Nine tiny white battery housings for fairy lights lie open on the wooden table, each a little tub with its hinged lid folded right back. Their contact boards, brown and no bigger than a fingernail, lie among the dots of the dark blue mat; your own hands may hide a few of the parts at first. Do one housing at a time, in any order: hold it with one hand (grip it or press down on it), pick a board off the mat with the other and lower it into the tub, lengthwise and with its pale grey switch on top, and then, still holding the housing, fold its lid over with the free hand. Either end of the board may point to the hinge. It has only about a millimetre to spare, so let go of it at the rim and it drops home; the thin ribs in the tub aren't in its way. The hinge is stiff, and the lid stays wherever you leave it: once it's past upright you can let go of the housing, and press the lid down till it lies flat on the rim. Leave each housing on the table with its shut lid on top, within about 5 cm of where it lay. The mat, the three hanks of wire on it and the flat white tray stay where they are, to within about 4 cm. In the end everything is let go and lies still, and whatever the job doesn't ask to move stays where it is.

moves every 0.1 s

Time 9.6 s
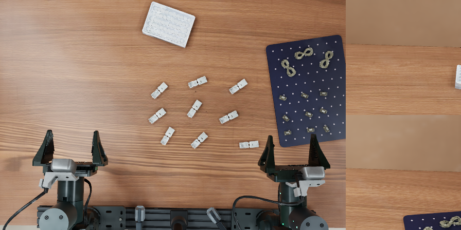C590 R568676240498499600600501502095 L443675244502506600600500498094

R505504504493505500467 L507503502499502500467
R510507508487510500467 L515506505497504500467
R522510514474521501484 L533515511494509500484
R535500519469532502500 L544524515490512501500
R544497523466540506500 L552534518486513502500
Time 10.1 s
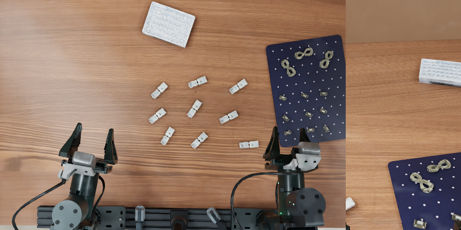C590 R572688244512540591599499487063 L459678247520510597598500480062

R549498525466545509500 L554538519485513503500
R548497526469546514500 L556539520485513504500
R544494529473547518500 L558532521486514504500
R542496531477547523500 L562522524489515503500
R538497535480547526500 L566515526492517502500
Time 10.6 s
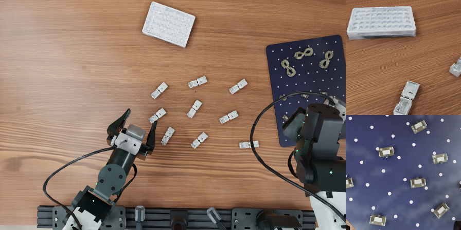C590 R589696249535588532579491439063 L484697253539535585590502457062

R533502537483545531500 L570515526492519502500
R529506539485544535500 L573517524492521502500
R526509539488544539500 L575517523493522503500
R524511541490544541500 L575520521492523504500
R522513541494543543500 L573519520493523505500
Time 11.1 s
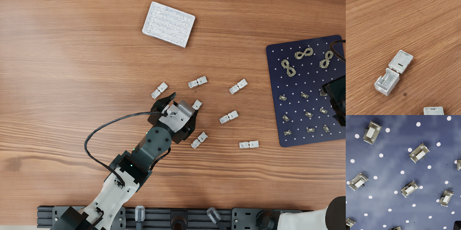C590 R603702259494599490536492407063 L512708262555551566577500436062

R521513542497542544500 L571517519495523505500
R514515533502531532500 L556511514497519504500
R508517525505520520500 L543507509499516502500
R501506516505511511500 L526501505501510500500
R500498515505506505500 L516499503502507500500
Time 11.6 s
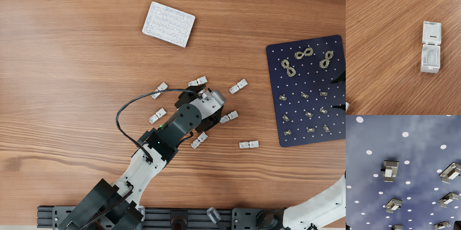C590 R609710265459591493507496400063 L528713265563558552564499423062

R502496513505504502500 L510498502501505500500
R503497511504503500500 L509498503502504500500
R504497509503503500500 L509497503502503499500
R504497508502503500500 L508497504502502499500
R504498507 L507497503
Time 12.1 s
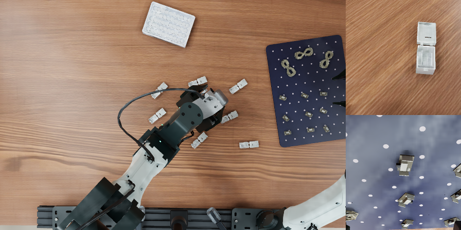C590 R609709267458590497505499400063 L530714265564558551562500422062

R503500504 L505497502
R502501501 L503498501
hold
hold
hold
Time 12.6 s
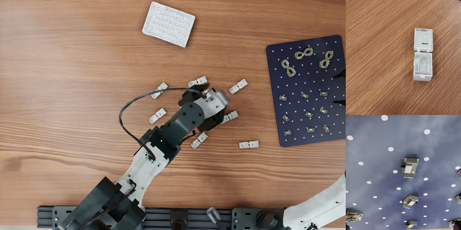C590 R609709268457590498503499400063 L531713266565557551562500421062

hold
hold
hold
R501504499501503499462
R501507498503506498462
R497518490499509500482
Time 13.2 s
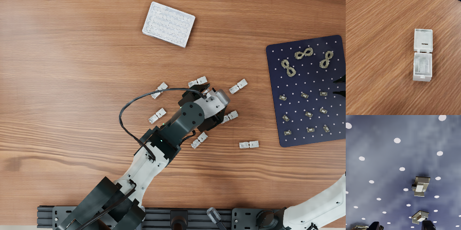C590 R611714269459591501500502400025 L531713266565557551562500421062

R493521484496510502500
R494509488498508502500
R495497491499505501500
R496489495
R496488496
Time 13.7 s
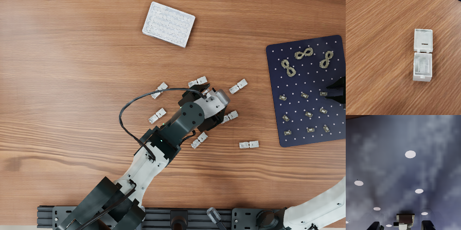C590 R610721266457590501492498400025 L531713266565557551562500421062

R496488495
R496488495
R497489497
R498494499
R498499498
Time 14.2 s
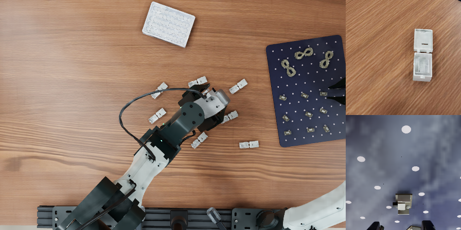C590 R609717266458591504491500400025 L531713266565557551562500421062

R498502498
hold
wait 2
R501505501
R502510501
R502513500
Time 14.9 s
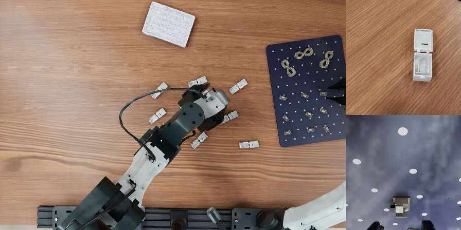C590 R609718266459591504491500400025 L531713266565557551562500421062

R501515499
R500514498
R500512497
R500511497
R500511497
R500511497
R500511497
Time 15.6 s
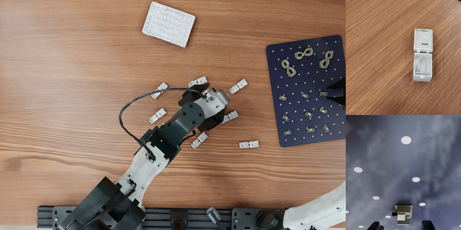C590 R609719266459591504491501400025 L531713266565557551562500421062

R500510497
R500510497
R499508498
R500504499
hold
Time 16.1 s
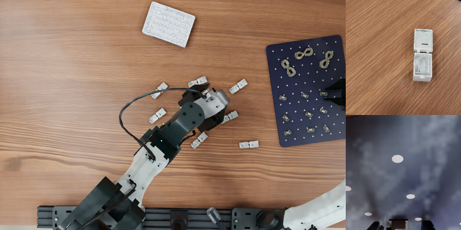C590 R609722265458591503491499400025 L531713266565557551562500421062

hold
hold
R500500500500500500483
R500500500500500500483
R500500500500500500493
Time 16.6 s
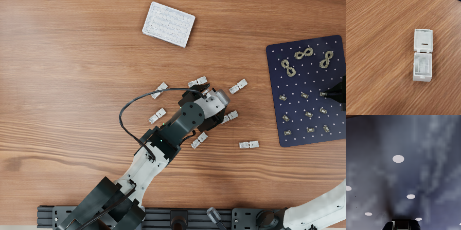C590 R609722265458591503492499400010 L531713266565557551562500421062

hold
R499484502501499499500
R497469504502499498500
R485464504502493497500
R475460506504489495500
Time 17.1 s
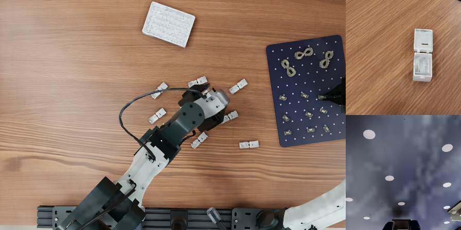C590 R606719263455589498494495400010 L531713266565557551562500421062

R453463510507480495500
R435469511508475495500
R423478506506471497500
R421484503504471498500
R423487501503471498500
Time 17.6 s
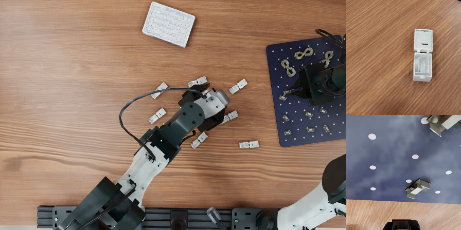C590 R577714267458590485529498404010 L531713266565557551562500421062

R424489499502472499500
R428489499503474499500 L507501497500502501471
R432490500503475499500 L514501495500503501471
R453499504503484499500 L518506498500503501486
R471508508503493499500 L517513503
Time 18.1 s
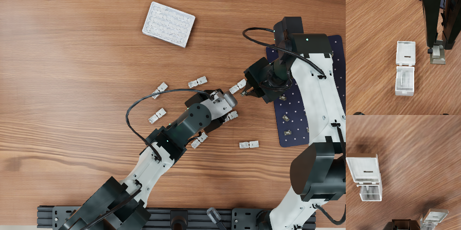C590 R550714267465589473559498419010 L536713265567556549559500419033

R488507507503498499500 L508513504
R496501506 L502508502
R498497503 L499502501
R498497502
R498497502 L498501501
R498497502 L498501501
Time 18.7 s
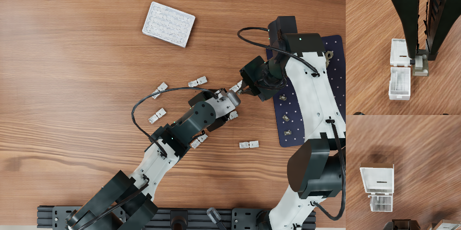C590 R549716268465590474559500419010 L538716265567557548558500419033

R498496502
R498497502
R498497502
R499497502
R500497502
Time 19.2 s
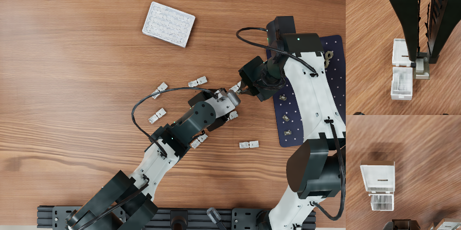C590 R548716268465590474559499419010 L537716266566557549559501419033

R500497502
R500497502
R500497502 L504506503
R500497502 L508511506
R500497502 L510513509
R500497502 L512511509
R500497502 L512507509
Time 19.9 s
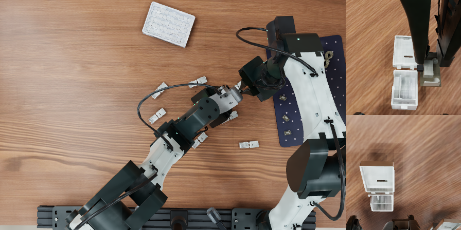C590 R548716268466590474559499419010 L540721268566558548559501419033

R500497502 L511505508
R500497502 L507502505
R500498501 L504499502
R500498501 L503498501
L503498500
L503498500
L503498500
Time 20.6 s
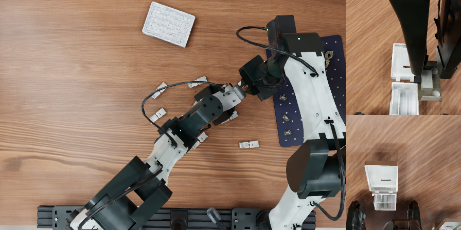C590 R548715269466590474559499419010 L542722269566558548559501419033

L502499501
hold
hold
hold
hold
R498503501500501500500 L500500500499500499474
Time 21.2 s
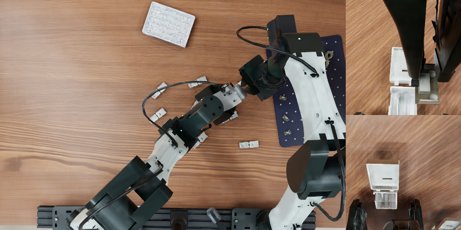C590 R548715269466590475559500419010 L542722270566557548559501419026

R495506502 L500500500500500499474
R494508502499502500500 L500501500500500499489
R493510501498503500500 L499504499499501500493
R495509500497503500500 L499504499499501500493
R497509498497502500500 L500503499499501500493
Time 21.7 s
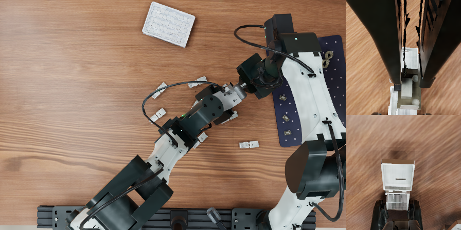C590 R547715270466591477558501419010 L543722270566557549559500419015

R498509497497502500500 L500503498
R499509497497501500500 L500503498
R499509496496501500500 L500503498
R499509495496501500500 L500503498
R499509496496501500500 L500503498
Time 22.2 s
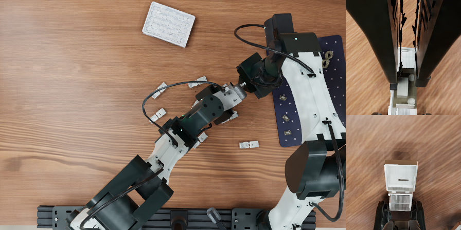C590 R547715271466591478557502418010 L543722270567557549559500419015

R499509496496501500500 L500503497
R499508496497500500500 L500503497
R499507497 L500503498
R499503498 L499502498
R500502497 L499502498
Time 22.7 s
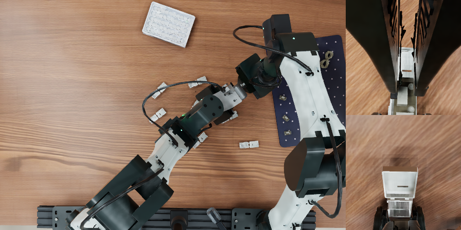C590 R547717270466591476557500418010 L543722270567556548559500419015

R500502498 L499502498
L499502498
R500501498 L499502499
R500501498 L499502499
L499502499
R500501498 L499502499
R500501498 L499502499
L499502499
L499502499
L499502499
L499502499
R500503501 L499502499
R500505502 L499502499
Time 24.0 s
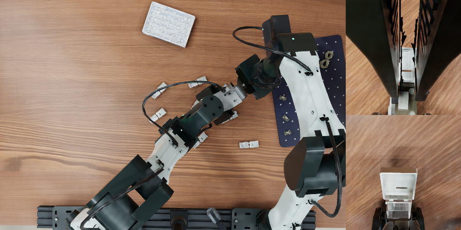C590 R546718270466591475557499418010 L543722269567556548558500419015

R500506502 L499502500
R500506501 L498502500
R500504501 L499502500
R500502501 L499502499
hold
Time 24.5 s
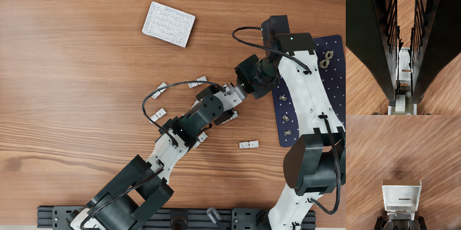C590 R546719270466591475557499418010 L543722269567556548558499419015

L498502500
L498501500
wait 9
R500501501
R500502502
R500502501
hold
R500500500500500500508
